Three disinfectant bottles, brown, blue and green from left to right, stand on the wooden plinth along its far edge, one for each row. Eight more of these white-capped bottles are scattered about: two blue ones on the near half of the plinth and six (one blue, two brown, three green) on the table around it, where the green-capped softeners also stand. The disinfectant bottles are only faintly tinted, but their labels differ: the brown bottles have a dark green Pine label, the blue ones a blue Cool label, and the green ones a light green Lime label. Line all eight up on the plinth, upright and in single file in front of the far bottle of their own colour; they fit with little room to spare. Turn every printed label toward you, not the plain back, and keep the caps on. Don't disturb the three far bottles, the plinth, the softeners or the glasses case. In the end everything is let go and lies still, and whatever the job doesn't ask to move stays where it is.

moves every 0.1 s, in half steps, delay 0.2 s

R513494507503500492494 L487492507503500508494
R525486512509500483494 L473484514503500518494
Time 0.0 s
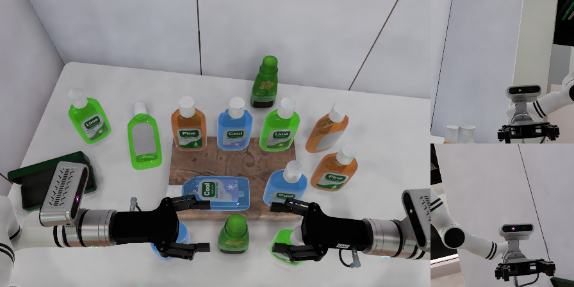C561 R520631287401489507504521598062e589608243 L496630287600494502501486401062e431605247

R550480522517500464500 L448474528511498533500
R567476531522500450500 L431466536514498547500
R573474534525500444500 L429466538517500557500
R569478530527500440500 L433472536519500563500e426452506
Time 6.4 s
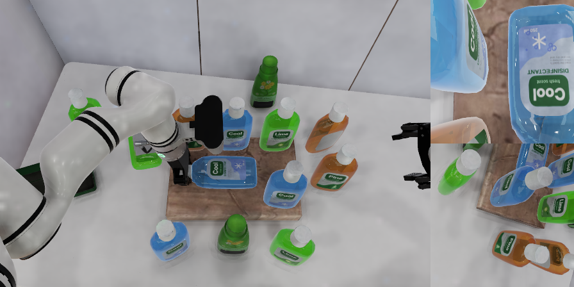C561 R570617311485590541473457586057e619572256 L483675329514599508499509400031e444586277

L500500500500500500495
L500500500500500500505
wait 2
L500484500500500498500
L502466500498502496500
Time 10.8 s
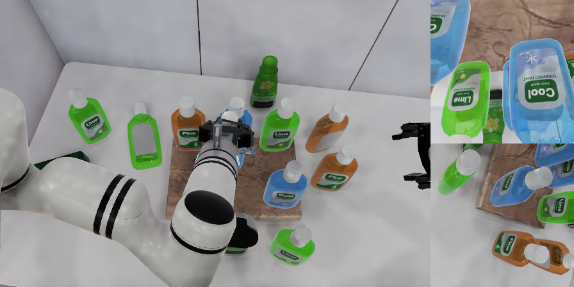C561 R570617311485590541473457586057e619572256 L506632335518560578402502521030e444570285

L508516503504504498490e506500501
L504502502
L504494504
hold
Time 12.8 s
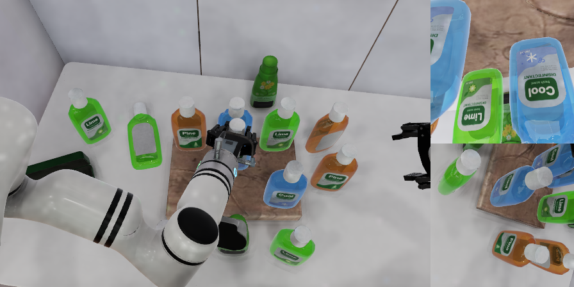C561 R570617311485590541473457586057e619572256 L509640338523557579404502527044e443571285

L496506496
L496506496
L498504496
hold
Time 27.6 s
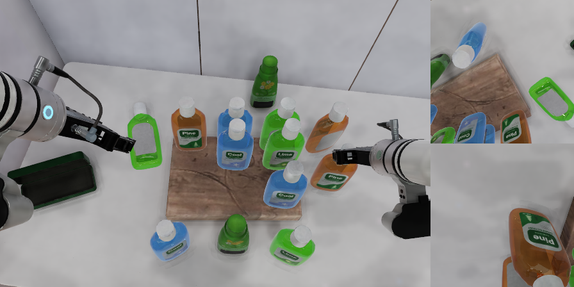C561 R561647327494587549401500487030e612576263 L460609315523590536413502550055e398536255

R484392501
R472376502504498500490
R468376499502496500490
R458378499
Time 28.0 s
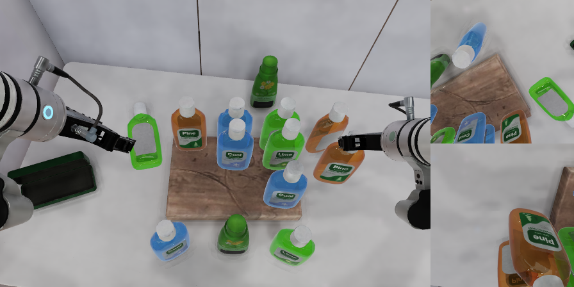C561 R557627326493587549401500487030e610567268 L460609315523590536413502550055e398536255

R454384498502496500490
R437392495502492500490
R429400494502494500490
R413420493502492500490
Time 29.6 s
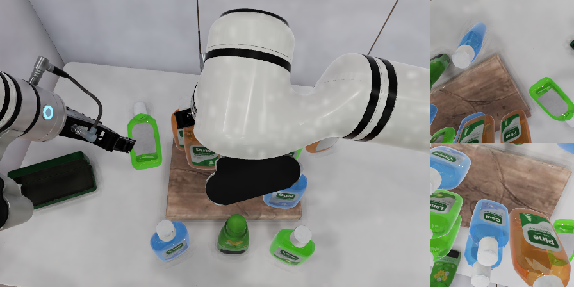C561 R490619328486588546404500472030e553554283 L460609315523590536413502550055e398536255

R470574527500496500490
R481552518
R489536509
R495516506
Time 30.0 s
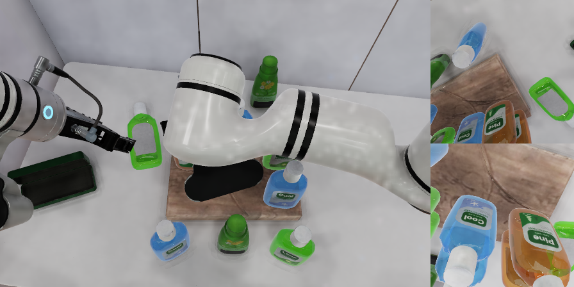C561 R484634334486587546405500470030e547561281 L460609315523590536413502550055e398536255

R500504504
hold
R498498502
R498498502
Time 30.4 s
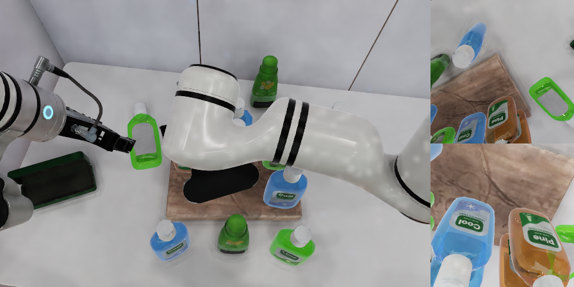C561 R483636334485587546405500469030e545563280 L460609315523590536413502550055e398536255

R498498502
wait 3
R499506512
R498514522498500500490
R497518512
R492516499
R496510496500500502518
R502504500500500500518
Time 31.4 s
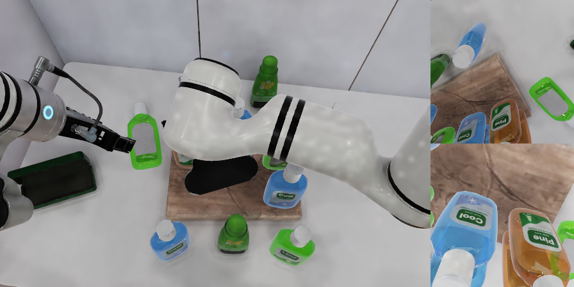C561 R483639337485588546405499469030e544563280 L460609315523590536413502550055e398536255

R502504500498500500515
hold
R500502496
R500502496
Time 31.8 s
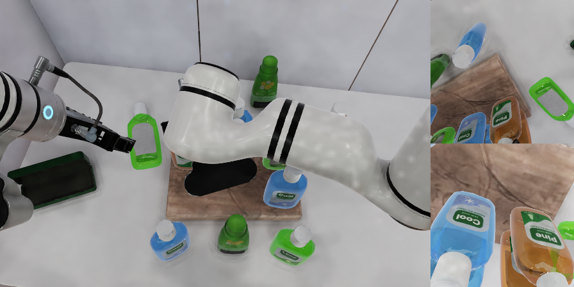C561 R483639338484587546405499470047e545564279 L460609315523590536413502550055e398536255

hold
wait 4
R500480500
R500458500
R515440507502506500500
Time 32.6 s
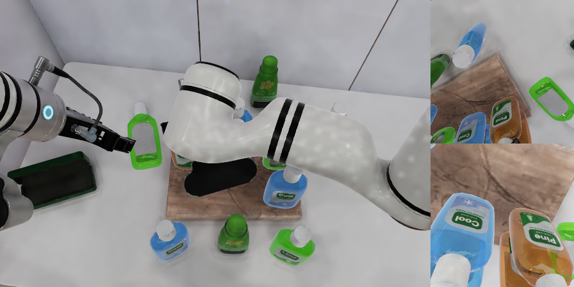C561 R483638337485588545405499470047e545563280 L460609315523590536413502550055e398536255

R531436509502514500500
R570442518502530500510
R600452526502544500510
R625472532502550498506
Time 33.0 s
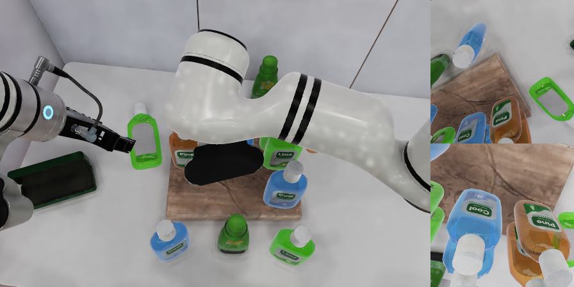C561 R490626338489588547402498481051e548558282 L460609315523590536413502550055e398536255

R627484532502552498500
R629498529502552498500
R629504527502552498500
R631514525500550498500
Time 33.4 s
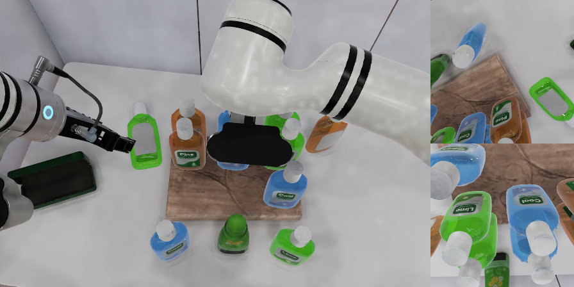C561 R515623344508587548402499519056e556556284 L460609315523590536413502550055e398536255

R629520525500548498500
R628530521502546498500
R624536520502542498500
R606538517500532498500
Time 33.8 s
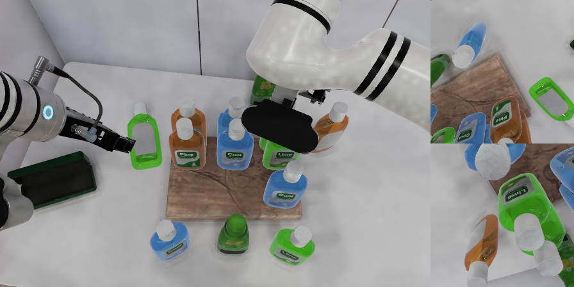C561 R541627349525587543415499552056e563558285 L460609315523590536413502550055e398536255

R586536517500522500500
R557528511500512500500
R541520509
R516510505
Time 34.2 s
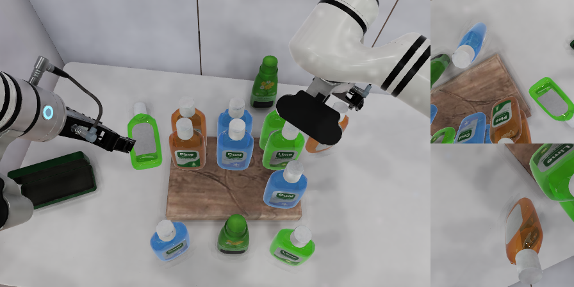C561 R560634351533587537425500566056e569561285 L460609315523590536413502550055e398536255

R508502503
hold
hold
hold
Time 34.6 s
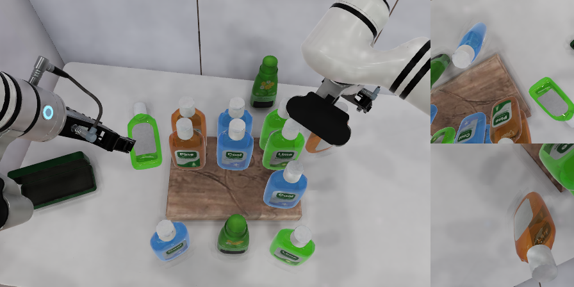C561 R561635352533587537425500567056e571563285 L460609315523590536413502550055e398536255

hold
R502516502502500500490
R502532500502500500490
R500548496500500500494
R498554498
R500544496
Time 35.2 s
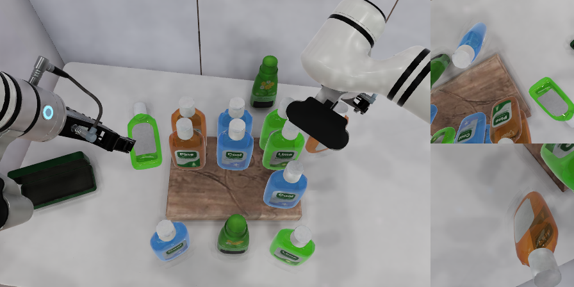C561 R562640352533586538425500566047e571565284 L460609315523590536413502550055e398536255

R498532496
R500516498500500500460
R500508498500500500460
R500502500500500500468
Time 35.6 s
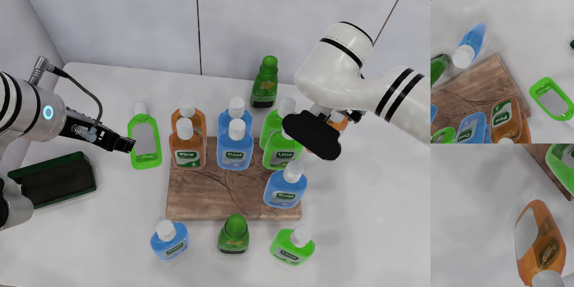C561 R562647352533586538425500566033e570568283 L460609315523590536413502550055e398536255

R500502500500502500471
R500502498500502500471
R500502498500500500471
hold
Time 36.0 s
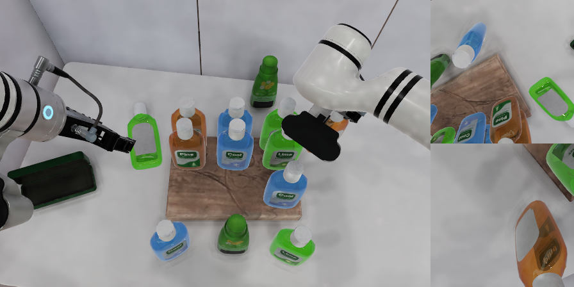C561 R562647352534586538425500567030e570569283 L460609315523590536413502550055e398536255

hold
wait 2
R500480498
R500460498
R503434490500480500490
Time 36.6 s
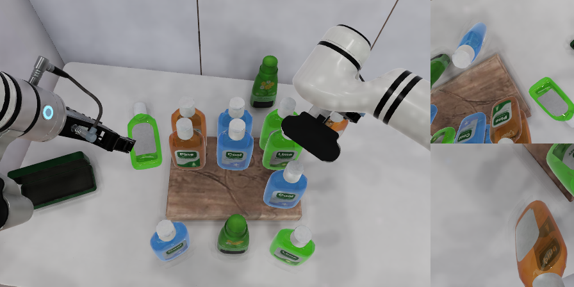C561 R561647351533587537425500566030e572568283 L460609315523590536413502550055e398536255

R502422480502460500490
R517442460502442498490
R520458450502428496490
R517476444500424498490
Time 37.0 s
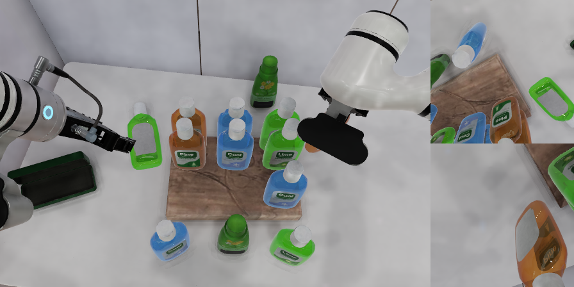C561 R559634346520587546409500541030e587564281 L460609315523590536413502550055e398536255

R514482449502424500490
R509492445502424500490
R507498445502424500490
R505506445502424502490
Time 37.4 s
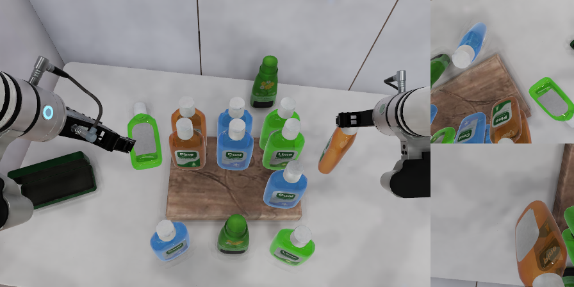C561 R559631332491587548402501480030e611561268 L460609315523590536413502550055e398536255

R505510445502424502490
R506522449502432502490
R506530457502438504490
R508542473500460504490
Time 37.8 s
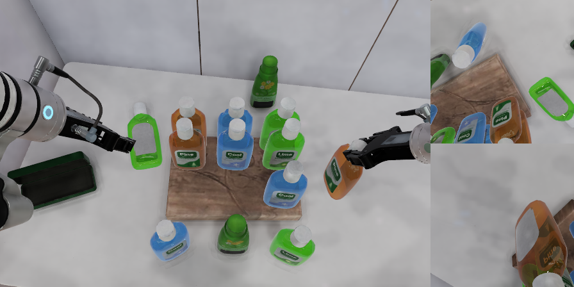C561 R560635320466587536430502428030e624560254 L460609315523590536413502550055e398536255

R507546491498480502490
R508534501500490502490
R513520509e496526496
R509514509
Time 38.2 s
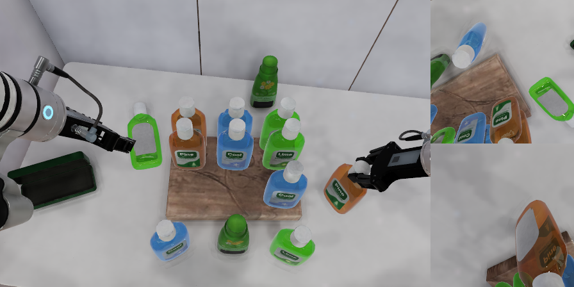C561 R562644316459587527447501415030e625564250 L460609315523590536413502550055e398536255

R500512506
R498506502500498500518
R498500504502498500518
R498498502502498500515
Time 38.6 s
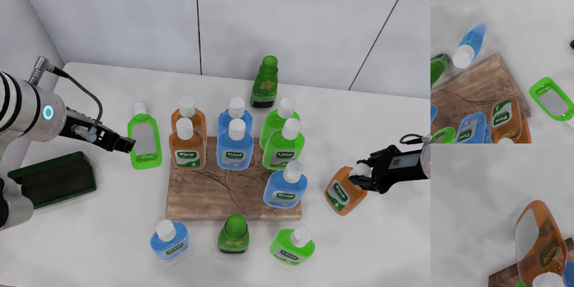C561 R564647317458587527447501415031e625567249 L460609315523590536413502550055e398536255

hold
hold
hold
hold
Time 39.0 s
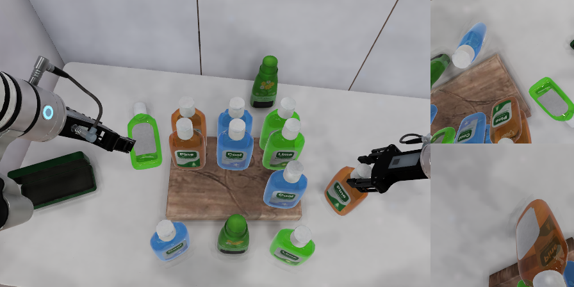C561 R564647318458586528447501415047e625567249 L460609315523590536413502550055e398536255

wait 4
R502500500498512498500
R502498500494522497500
R506498501493538493500
R510498503493552491500
R508500501495546492500
R508504503498542494500
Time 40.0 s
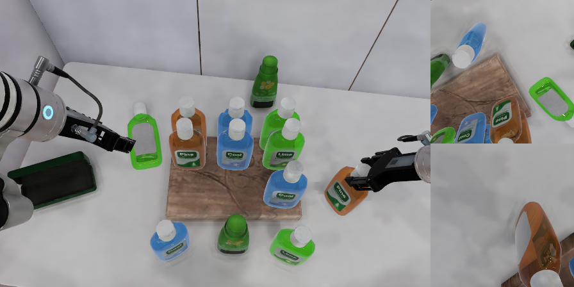C561 R564647317470589533424498435047e625565251 L460609315523590536413502550055e398536255

R504506500498530496500
R502504500500518496500
R500502500500508498460
R498502498500500500460
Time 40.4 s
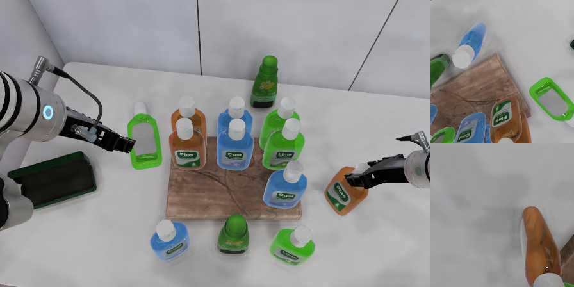C561 R566647318481591538411500455047e623566253 L460609315523590536413502550055e398536255

R500502500500500500468
R500502498500500500471
R500502498500500500471
R500502500500500500471
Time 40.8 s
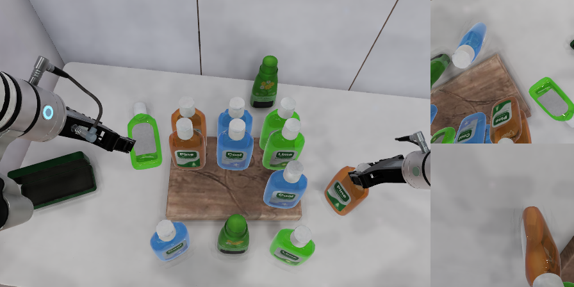C561 R565647318481591538411500455030e622567254 L460609315523590536413502550055e398536255

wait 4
R502482498
R502464498
R496440504
R491426509
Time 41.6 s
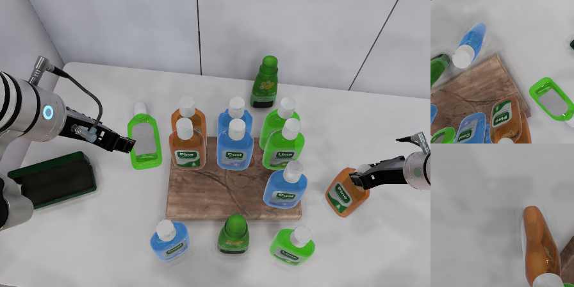C561 R566645316481591537411500455030e623564254 L460609315523590536413502550055e398536255

R480444504
R472468500502498498490
R476508498
R484536499
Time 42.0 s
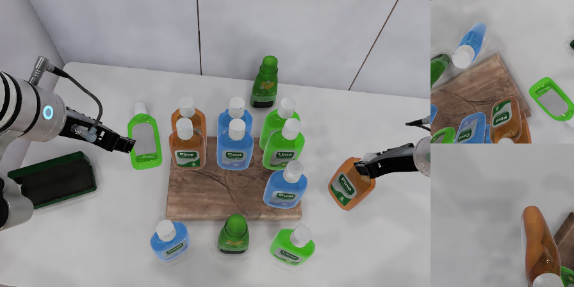C561 R563635317482591537410501456030e622560257 L460609315523590536413502550055e398536255

R500546504
R509540509
R513528513
R513518509
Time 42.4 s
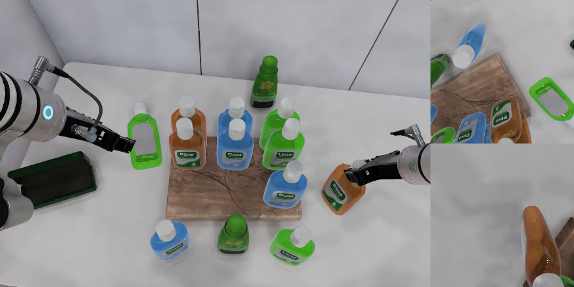C561 R563644317482591537411501455030e621564257 L460609315523590536413502550055e398536255

R507510507
R500508504
R496502504502498500518
R498500502502498500518
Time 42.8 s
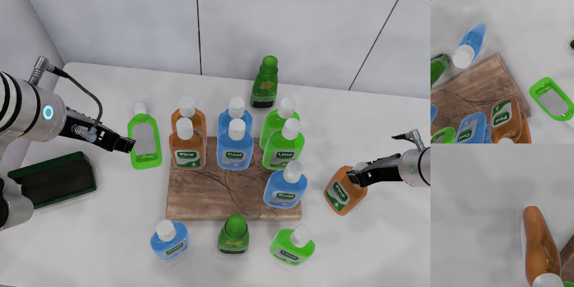C561 R564647318482591538411501455030e621566256 L460609315523590536413502550055e398536255

R500500500500500500515
hold
hold
hold
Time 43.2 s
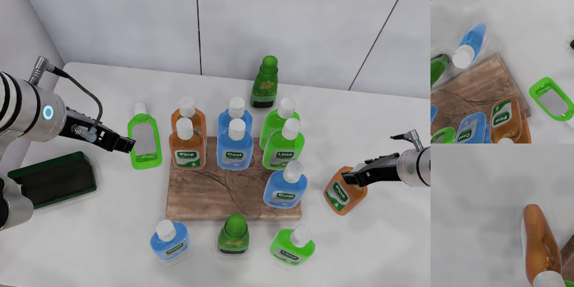C561 R564647319482591538411501455047e621567256 L460609315523590536413502550055e398536255

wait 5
R500500498498514498500
R502498498496530498500
R500498498494552499500
R504498498492574499500
R498498496498578498500
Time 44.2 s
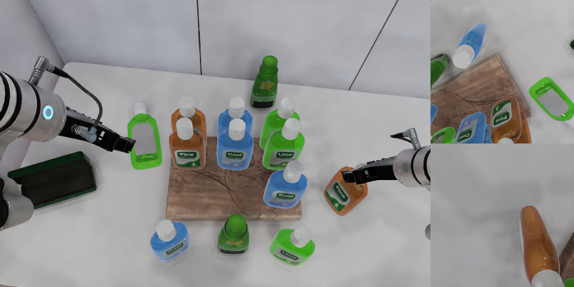C561 R566647318492592538402500479047e616569261 L460609315523590536413502550055e398536255

R500500496502580498500
R498504496504568498500
R498504496506558496500
R500504496506540496500
